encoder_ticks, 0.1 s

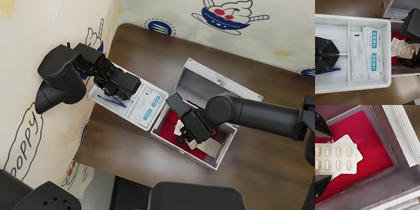R joints -76 -24 105 -99 -133 50 -57, 302 -31 33, 0 0 -100, 72 -69 0, 71. L joints -52 67 -61 -119 2 26 -78, 370 211 166, -11 -32 -94, -94 33 0, 2. Camera 151 66 1103, 21 4 -98, 18 -98 0
1180,1772,3246,926,531,2617,1394,71,1460,2808,1355,694,2075,2339,1161,2

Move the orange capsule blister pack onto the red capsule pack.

1183,1776,3248,932,536,2616,1397,72,1460,2808,1355,694,2075,2339,1161,0
